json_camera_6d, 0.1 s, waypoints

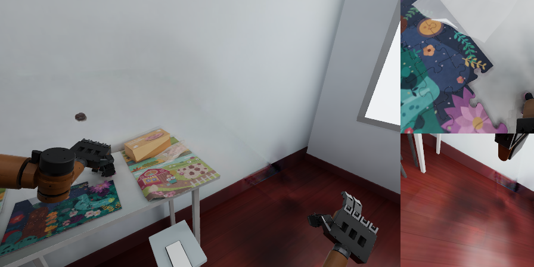R 525 359 804, -13 36 92, -99 5 -16, 150, tips -94 -46 167, -184 -206 115, -160 -231 111, -37 -90 42, -19 -109 34. L -443 173 868, -10 87 49, -63 -44 64, 29, tips -99 81 142, -91 107 141, -65 123 145, -37 91 42, -18 109 35. Base. Camera 524, -1 -91 -42
{"right": {"position": [0.525, 0.359, 0.804], "rotation": [0.104, 0.931, -0.350, -0.986, 0.052, -0.156], "gripper": 0.150, "thumb": [-0.094, -0.046, 0.167], "index": [-0.184, -0.206, 0.115], "middle": [-0.160, -0.231, 0.111], "ring": [-0.037, -0.090, 0.042], "little": [-0.019, -0.109, 0.034]}, "left": {"position": [-0.443, 0.173, 0.868], "rotation": [-0.769, 0.246, -0.591, -0.632, -0.437, 0.641], "gripper": 0.029, "thumb": [-0.099, 0.081, 0.142], "index": [-0.091, 0.107, 0.141], "middle": [-0.065, 0.123, 0.145], "ring": [-0.037, 0.091, 0.042], "little": [-0.018, 0.109, 0.035]}, "base": [0.000, 0.000, 0.000]}

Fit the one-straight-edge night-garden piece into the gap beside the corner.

{"right": {"position": [0.525, 0.359, 0.804], "rotation": [0.104, 0.931, -0.350, -0.986, 0.052, -0.156], "gripper": 0.150, "thumb": [-0.094, -0.046, 0.167], "index": [-0.184, -0.206, 0.116], "middle": [-0.160, -0.231, 0.112], "ring": [-0.038, -0.091, 0.042], "little": [-0.019, -0.109, 0.034]}, "left": {"position": [-0.455, 0.177, 0.861], "rotation": [-0.769, 0.246, -0.591, -0.632, -0.437, 0.641], "gripper": 0.028, "thumb": [-0.099, 0.081, 0.142], "index": [-0.090, 0.106, 0.142], "middle": [-0.065, 0.122, 0.145], "ring": [-0.038, 0.091, 0.042], "little": [-0.019, 0.109, 0.034]}, "base": [0.000, 0.000, 0.001]}
